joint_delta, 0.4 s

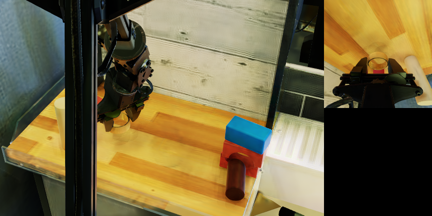R joints 22 30 18 35 26 -68, 343 173 43, 20 32 -93, -87 49 -2, 39. Camera -144 -138 534, 70 33 -64, 43 -90 0

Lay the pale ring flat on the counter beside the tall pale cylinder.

R511508509532489452493
